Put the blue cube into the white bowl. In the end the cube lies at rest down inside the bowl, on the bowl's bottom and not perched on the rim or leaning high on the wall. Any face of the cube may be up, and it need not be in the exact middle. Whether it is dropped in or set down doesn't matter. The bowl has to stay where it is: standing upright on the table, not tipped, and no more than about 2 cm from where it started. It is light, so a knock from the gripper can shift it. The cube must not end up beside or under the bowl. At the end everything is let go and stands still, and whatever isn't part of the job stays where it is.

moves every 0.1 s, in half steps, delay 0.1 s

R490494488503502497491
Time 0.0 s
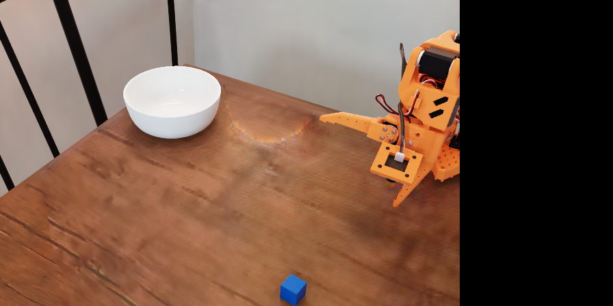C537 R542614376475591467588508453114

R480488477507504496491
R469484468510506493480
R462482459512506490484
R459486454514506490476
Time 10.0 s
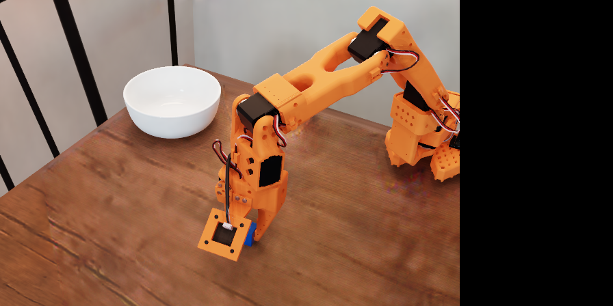C537 R503620369498600501590502456018

R503478503
R499454502500502500490
R493442512498510501490
R482438518497516505490
R480444531496524507490
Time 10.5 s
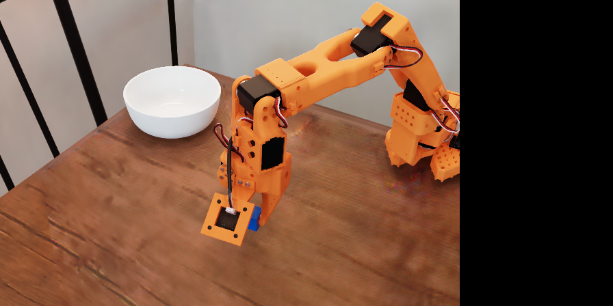C537 R505613370502600503590499455018

R475448541493532512490
R485468527497522509490
R493484511497508505490
R495492506
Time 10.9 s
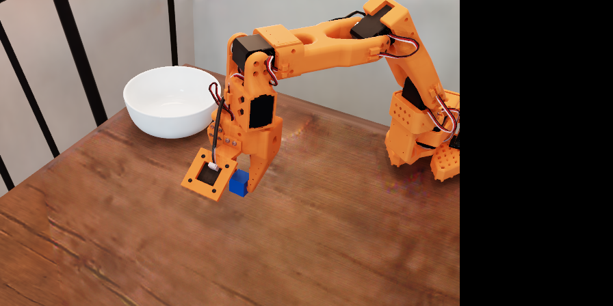C537 R502606375498600500583502444018

R495492506
R495492506
R495494506
R497496505
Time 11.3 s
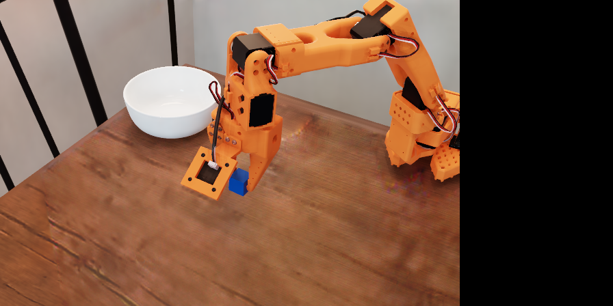C537 R502606375498600500583502444018

R499496502
hold
hold
hold
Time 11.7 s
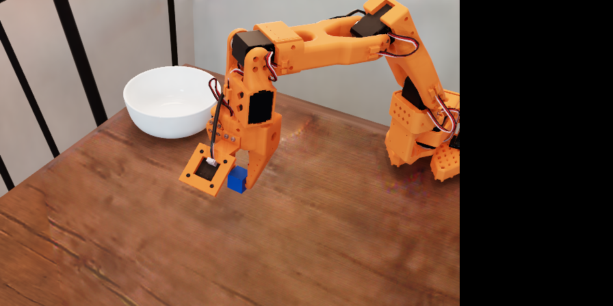C537 R501606375497600500582502443018

R493494517499500504490
R485488532497500509490
R477484547498500513490
R474486552500498513490
R473488556500498515490
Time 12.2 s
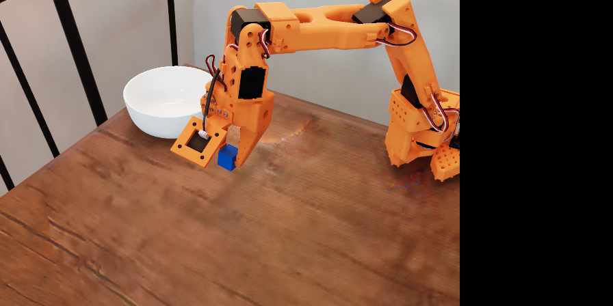C537 R498602383490600498580507441018

R471490557501498516490
R474492558503498516490
R474494558505498515490
R473494556506498513490
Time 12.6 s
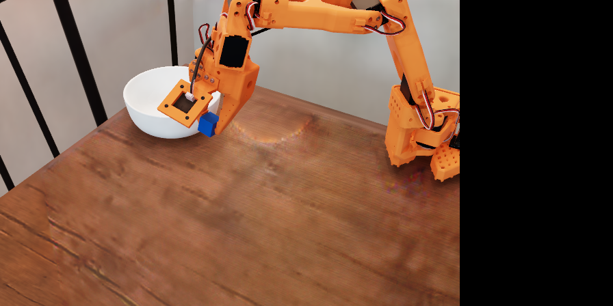C537 R492600395479598499579517441018

R470494559507498515490
R468496560509500516490
R470498559509500516490
R469504557512498517490
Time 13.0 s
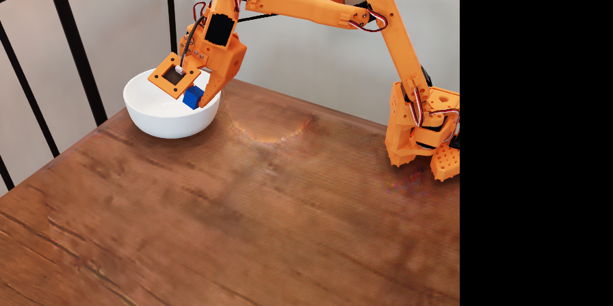C537 R487598408469595504576528441018

R468508558512498519490
R471520557513500515490
R473528554512500511490
R478542544509500501490
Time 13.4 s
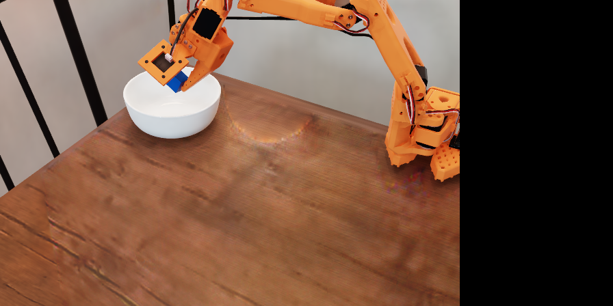C537 R481600420457590512571541443018

R483546532506498498490
R489536520
R492532509501498496490
R495532504
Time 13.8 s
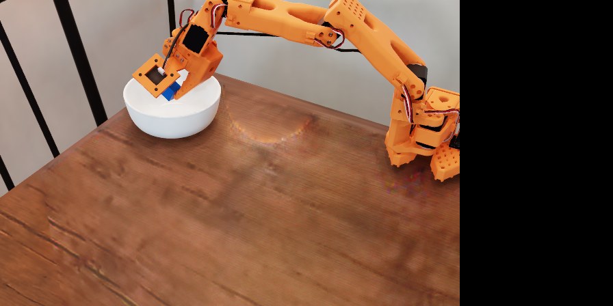C537 R477607426457589515570544444018

R501534504500498494490
R501528504
R499524502
R498520501
